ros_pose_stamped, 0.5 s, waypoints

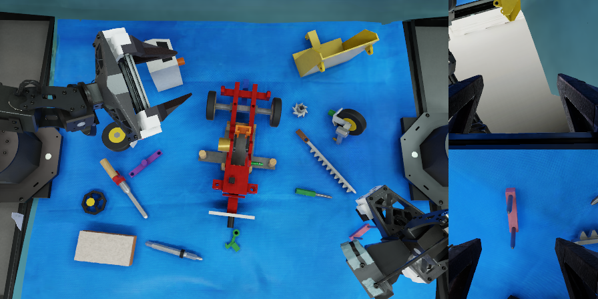R -153 -265 77, -2 3 -100, 85 53 0, 62. L 83 92 221, 45 -78 -44, 89 33 31, 62. Camera -136 20 657, 23 -1 -97, 1 -100 1
right_pose: {position: {x: -0.1527, y: -0.2654, z: 0.0766}, orientation: {x: -0.483, y: -0.875, z: -0.007, w: 0.016}}
right_gripper: {position: 0.0617}
left_pose: {position: {x: 0.0826, y: 0.0924, z: 0.2207}, orientation: {x: 0.549, y: 0.647, z: -0.180, w: 0.497}}
left_gripper: {position: 0.0623}

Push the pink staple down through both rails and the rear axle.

right_pose: {position: {x: -0.1589, y: -0.2687, z: 0.0532}, orientation: {x: -0.459, y: -0.889, z: -0.001, w: 0.001}}
right_gripper: {position: 0.0629}
left_pose: {position: {x: 0.0866, y: 0.0859, z: 0.2318}, orientation: {x: 0.452, y: 0.721, z: -0.290, w: 0.438}}
left_gripper: {position: 0.0634}
